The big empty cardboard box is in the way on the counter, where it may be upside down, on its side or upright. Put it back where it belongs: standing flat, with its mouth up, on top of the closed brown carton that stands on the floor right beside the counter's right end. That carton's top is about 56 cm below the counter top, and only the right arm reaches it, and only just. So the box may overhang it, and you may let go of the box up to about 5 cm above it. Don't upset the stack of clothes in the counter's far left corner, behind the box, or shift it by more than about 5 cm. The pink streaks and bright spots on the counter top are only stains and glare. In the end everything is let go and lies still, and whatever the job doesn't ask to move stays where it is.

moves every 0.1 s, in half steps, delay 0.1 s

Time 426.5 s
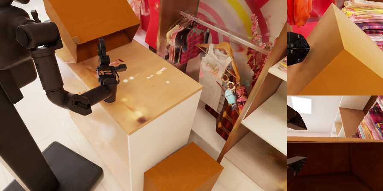C544 R436667546477450584466585541058e416677425 L365679629597480515515500401000e288673538

R484454565511498505500e511506544
R484458555508500504500e514502531
R486470539
R486476529504498502500
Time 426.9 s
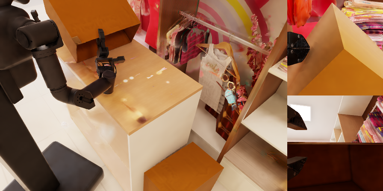C544 R433659557479446581464581545058e417679433 L365679629597480515515500401000e287673538

R494486516504498502460
R497496507503498501460e509498503
R500498500500500500460
R498500501499500498470
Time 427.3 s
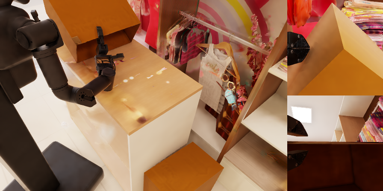C544 R433657559479444580463580546019e417679435 L365679629597480515515500401000e287673538

R497500499500500500482
R499500498500500500494
hold
hold
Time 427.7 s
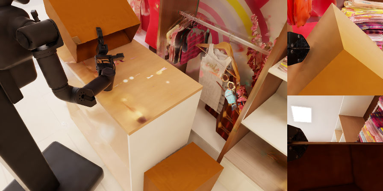C544 R433657559479444580463580546004e418679434 L365679629597480515515500401000e287673538

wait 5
R513496491
R526492482496500498497
R548482464492500496497 L485504496
R566474452491502494497 L470506492
R585464436490502492497 L452512487
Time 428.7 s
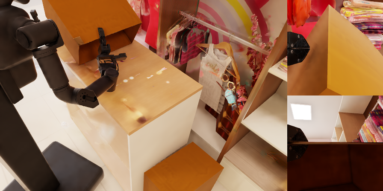C544 R438656554476449582463583541004e422676430 L364678628597480514515500401000e286673538

R590452426489500491497 L444512486
R592446422490500490497 L435514484
R591446420492500489497 L431516482
R589448418493500490497 L430518480
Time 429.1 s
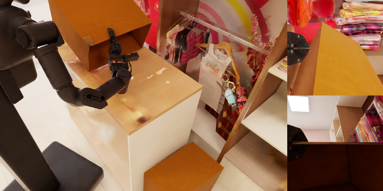C544 R457648538472460587469590531004e435665416 L351680625597479514515501401000e280673534

R592452419492502489497 L430516480
R591450417494504487497 L429514481
R591450417495504486497 L429514481
R590450413498504487497 L430516483498500501540
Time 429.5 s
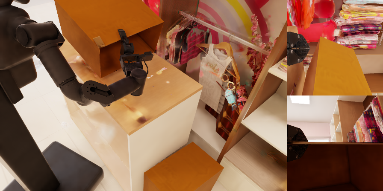C544 R472643524469470590477594524004e445652409 L338681622597479514514501401000e275673532

R589446411500506486497e543422482 L430518483498500501540
R588444410500506486497e541424486 L457514491498498501540
R585448409499506484497 L483510497498498501540
R580448405499508481497 L498508497498500501540
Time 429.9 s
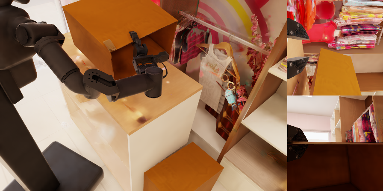C544 R488637506468478592488598518004e453637405 L328682620597479514514501401043e271672530

R582434404504510481497e527406483 L499506498498500501540
R568424402501510477497 L499506498498500501540
R556438395495510475497 L499506498498500501528
R546436398487512475497 L499504498498500501516
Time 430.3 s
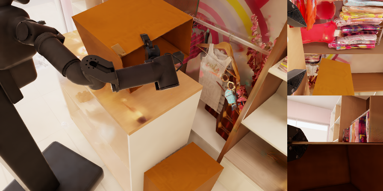C544 R502629486471487595504599514004e457622402 L328683619597479514514500401092e271672530

R536424402485514474497 L499504498498500501506
R526422411477514474497
R517422420471514476497
R509420433467514477497e462380473
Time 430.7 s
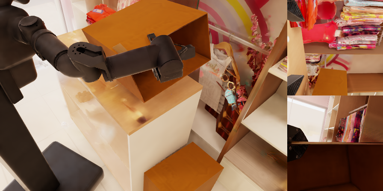C544 R509618467479505598521598499004e454605396 L328683619597480514515500401104e270672530

R504422443462516477497e457374484
R500428458461514479497e455378495
R498438470462512480497
R495448482464512483497
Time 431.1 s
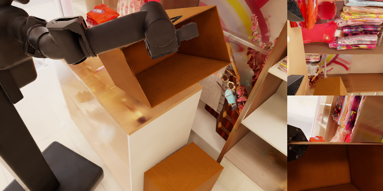C544 R510607456492534594532590470004e446584393 L328683619597480514515500401104e270672530

R495448482467512481497
R494454485467510481497
R494462485466508480497e447412525 Le490494502
R494470487466506480497e439414528 Le490494502
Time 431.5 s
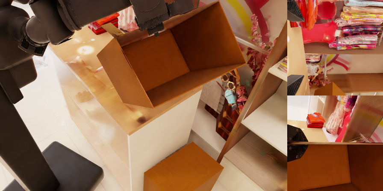C544 R509599452507560580540572443004e436566395 L328683619597480515515500401104e270672530

R493484483464506479497
R494504477462504480497
R495504482468502478497e439448521
R496514481468498476497e435454516
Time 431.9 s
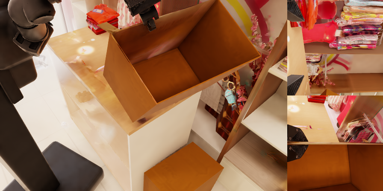C544 R508600448518577561546548425004e426555399 L328683619597480514514500401104e269671530

R497528468464498476497
R500546461464494479497
R502546467468490478497
R507560461468488476497
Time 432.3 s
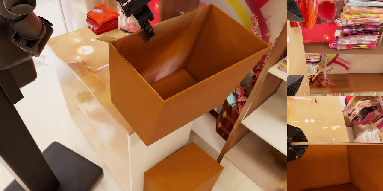C544 R508609441527587542553523418004e417551399 L328683619597480514514500401104e269671530

R511570453468486476497
R515582451474486479497
R517590451479486483497
R525596451486488488497
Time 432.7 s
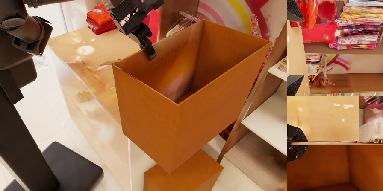C544 R511629429538590523563493423004e413558390 L328683619597480514514500401104e269671530

R530596455493492490497
R529580468500494493497
R526564475501496494497
R519528489
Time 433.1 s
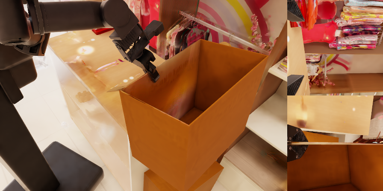C544 R515646421539589522566489426004e415566384 L328683619597480514514500401104e269671530

R510502498
R512488499
R512486499
R512486499
R512486499
R510488498
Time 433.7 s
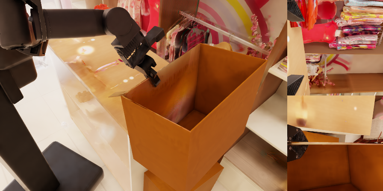C544 R516649421540589522567489426004e416568383 L328683619597480514514500401104e269671530

R508492497
R503496498
hold
hold
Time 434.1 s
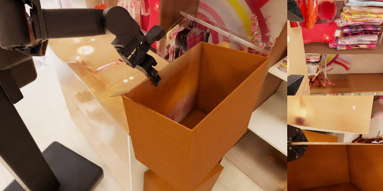C544 R516648420541588522566488426004e417569383 L328683619597480514514500401104e269671530

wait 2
R507528500501500502497
R513558501502500503497
R516598501506500508497
R517618500508498509497
R517626500508500509497
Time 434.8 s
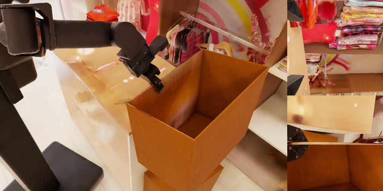C544 R521664420539588525567491426004e422576381 L328683619597480514514500401104e269671530

R514626500507500510497e549574490
R514628500506500508497e547578494
R516624506509500506497
R515624507509498506497
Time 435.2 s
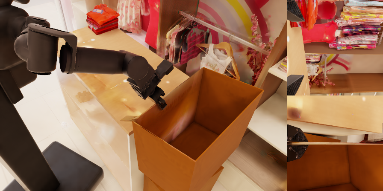C544 R526688420536589529567497426004e432589381 L328683619597480514514500401104e269671530

R509628503507498507497
R508630502505498507497
R507628503505498507497
R505626504505498507497e551576535
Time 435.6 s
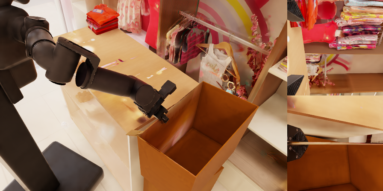C544 R530713420534588534568502427004e443602386 L328683619597480514514500401104e269671530

R505628504503498508497e554578546
R507626510502496506497
R494612519503496508497
R499574506498496504497
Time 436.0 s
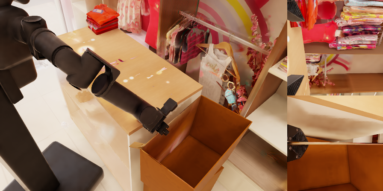C544 R531737422530588537569507428004e454614396 L328683619597480514514500401104e269671530

R508542480493496500497
R510540486494496499497
R498546511497494502497e469570480
R503572532e459612494
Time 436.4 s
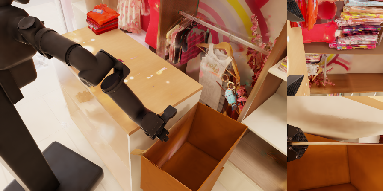C544 R531745417528590533571503430004e458621403 L328683619597480514514500401103e269671530

R511558548507502500497
R515558546504500499497
R510566535499496498497
R503566522496500498497
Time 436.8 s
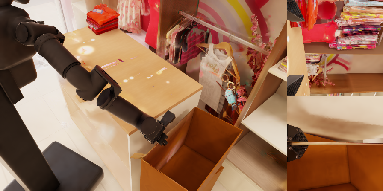C544 R531759421527591532573503431004e452639405 L328683619597480514514500401103e269671530

R504554524497500499497
R504534524
R504522527501500497497e497526534
R504506517
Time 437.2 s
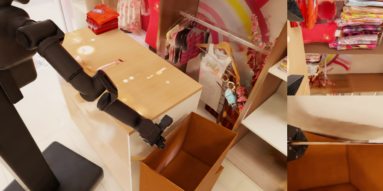C544 R530770424527591530573500432004e451652416 L328683619597480514514500401103e269671530

R503498505
R506494498
R503496498
R503496498
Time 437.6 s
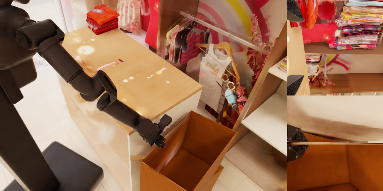C544 R530771425528591530573500432004e450653418 L328683619597480514514500401103e269671530

R503496498
R504496499
R503496501
hold
hold
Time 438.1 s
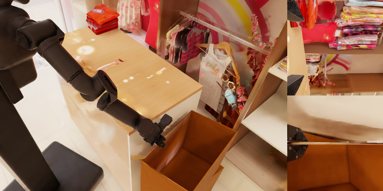C544 R530771425528591531574500432004e450653418 L328683619597480514514500401103e269671530

hold
hold
hold
hold
R501500502500500500540
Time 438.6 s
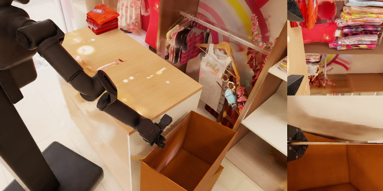C544 R530771425528591530573500432004e450653418 L328683619597480514514500401103e269671530

R502500499500502500540
R497504499501500502533
R493506500499500503514
R492506503e498498494
